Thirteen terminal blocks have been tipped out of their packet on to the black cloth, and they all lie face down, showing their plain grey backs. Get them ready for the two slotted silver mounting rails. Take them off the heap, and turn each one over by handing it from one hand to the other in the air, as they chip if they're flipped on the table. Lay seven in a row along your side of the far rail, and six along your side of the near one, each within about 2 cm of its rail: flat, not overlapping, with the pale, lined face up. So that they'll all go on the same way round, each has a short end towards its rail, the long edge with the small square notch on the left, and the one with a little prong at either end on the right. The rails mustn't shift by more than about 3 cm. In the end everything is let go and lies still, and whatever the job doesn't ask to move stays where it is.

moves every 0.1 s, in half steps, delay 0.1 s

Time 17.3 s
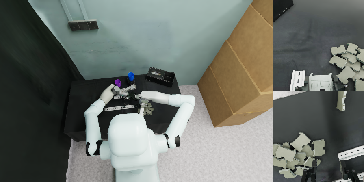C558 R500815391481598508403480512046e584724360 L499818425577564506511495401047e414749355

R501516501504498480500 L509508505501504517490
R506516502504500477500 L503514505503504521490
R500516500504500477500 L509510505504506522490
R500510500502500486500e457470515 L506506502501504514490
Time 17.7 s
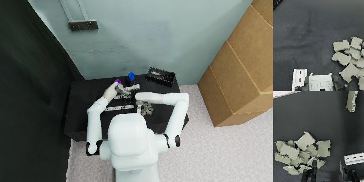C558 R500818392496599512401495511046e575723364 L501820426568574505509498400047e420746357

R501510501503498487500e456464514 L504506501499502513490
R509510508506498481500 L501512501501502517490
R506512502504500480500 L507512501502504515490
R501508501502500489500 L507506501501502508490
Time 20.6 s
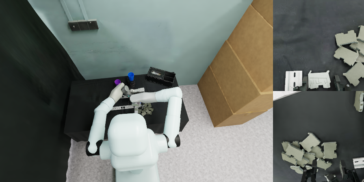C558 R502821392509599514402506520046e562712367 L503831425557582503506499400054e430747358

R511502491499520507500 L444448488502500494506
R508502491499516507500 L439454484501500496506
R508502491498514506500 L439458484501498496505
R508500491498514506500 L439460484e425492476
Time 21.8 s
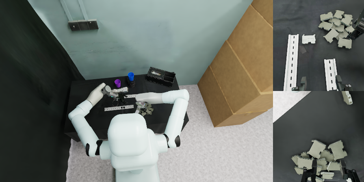C558 R507821389502599511413496550046e573714364 L470812415563578505508500400059e390738346

R505502491498512506500 L446476482501500496500
R507500493498514506500 L430472483
R505500494499510504500 L454480489
R502500494499508504500 L457480489500500497500
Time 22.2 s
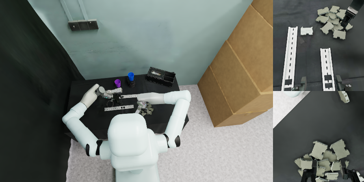C558 R509821388500599510418494557046e576715363 L459808412564577506508500400059e383736339

R505502494499512504500 L446478482
R507502493499514504500 L430476483501498496500
R504502493499510504500 L455480490
R504500493499510504500 L454482489
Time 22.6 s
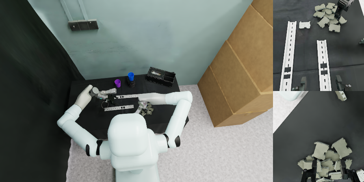C558 R510821388498599510423492563046e579716362 L448805408566575505508500400059e377734333

R507500493498514506500 L448480483501500496500
R507500493499514507500 L439480484
R504502496499508504500 L463486491
R504502493499508504500 L473488492500500497500
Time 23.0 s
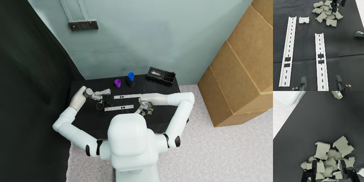C558 R511821387495599510429490570046e582717361 L438802405567574506509500400059e373732328

R505500494499510504500 L473486492
R505500494499510504500 L467490495500498497500
R502500494500508503500 L474490496
R502502494499508501500 L479492497
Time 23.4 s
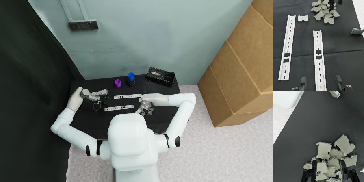C558 R512821387494599510434488574046e584718359 L433800403568573506508500400059e371731325

R502502494497508503500 L484492497501498496500
R504500496499508504500 L486492498
R504500496499510504500 L484496497e496486496
R504500493499510504500 L486496498e497486497
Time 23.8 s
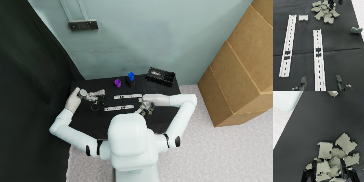C558 R513821386493599510439487578046e586719358 L430799402570571506509500400059e370731323

R502502494499508504500 L484494500501500499500
R501502496 L492494501
L497498500
hold
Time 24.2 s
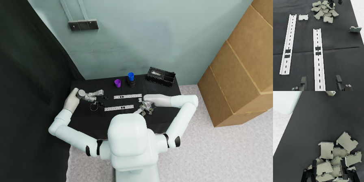C558 R514821386491599510443487581046e588720357 L428799402570571507509500400059e369729323

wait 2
R499516499504500501495
R496532502509500505495
R500544497509500505500
R501546496507500504500
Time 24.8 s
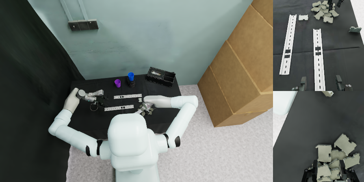C558 R513825387488598515443481580042e588722357 L428799402570571507509500400059e369730323

R500538497
R501530499
R500520503
R500516500 Le502486504
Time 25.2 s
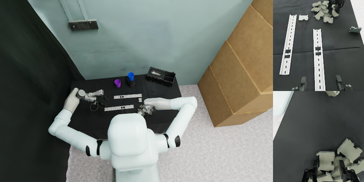C558 R513831386487598517444478580042e588726357 L428799402570571507509500400059e369729323

R499512501 Le500484506
R501508501
R501504501500500500481
R501502501500500500481
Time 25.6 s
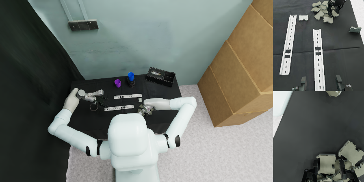C558 R512833387487598517443479580039e587727358 L428798402570571507509500400059e369728323

R501502501500500500487
R501502501500500500492
R501502501501500499492
R503502500501500499492
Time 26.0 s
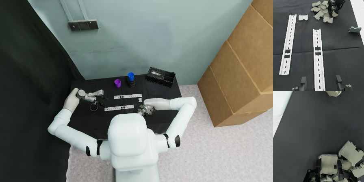C558 R512833387487598517443478580032e587727358 L428799402570571507509500400059e369728323

R500486497 L505490497510504498500
R498470496 L511480491518510495500
R493452499495498509490 L512474487525516493500
R487442502490496520490 L512476487531518492500
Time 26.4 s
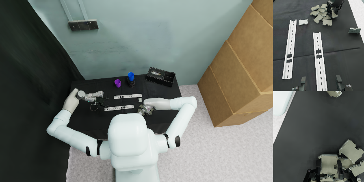C558 R512830386486598516443479579032e589726357 L429796401572568509504509401059e368727321

R486440507489496525490 L512478484534518492500
R485442508489496525490 L513480482531518492500
R482444508489496525490 L515478484531518492500
R479444508489496525490 L513478485532518491500
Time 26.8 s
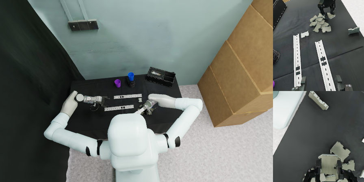C558 R509819385469595505443477579032e595723352 L432791399578561515492533406059e366727315

R476446509487494526490 L513478485532518491500
R475446510487494526490e515510486 L513480485531518492500
R474448512489496525490e511512491 L515480484532520491500
R471452506487496526490 L513480485532520491500
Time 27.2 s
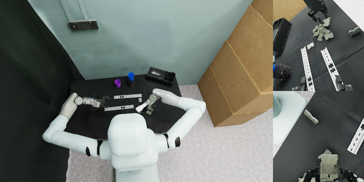C558 R504809386452588495444474579032e598723348 L436786396584552517482555418059e365727312

R472454505487496526490 L513482485531518492500
R471454506487496523490 L515480486531518492500
R469454505487494523490 L516480485532518491500
R466456505487494526490 L518480486532518491500
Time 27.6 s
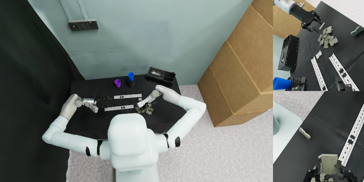C558 R497799386437576485446472579032e599725348 L439781393589543516476574437059e365728310

R466458505487494526490 L516480485531518492500
R465458504486494525490 L518480486532518491500
R462458504486494525490 L520480486532520491500
R462460504486494525490 L520482486531520492500
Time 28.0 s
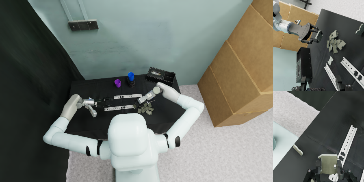C558 R490790386425561475448470580032e596727351 L442777391593534513473588460059e365731310

R463460502486494525490 L519480487532518491500
R462460501487492523490 L519482487531518490500
R459462501489492525490 L521484489531518490500
R457462500487494526490 L521482489531518492500
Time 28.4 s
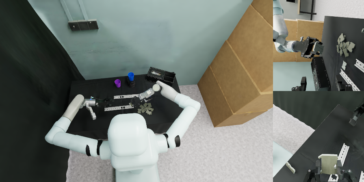C558 R483781387417544466450468580032e591731354 L447773388596526507475596485059e366734311

R459464498486494525490 L524480491532518491500
R459468498487494523490 L524486491529518491500
R472480499492496515490 L515492495519510493500
R477486496492496512490 L513494498515508495500e502492513
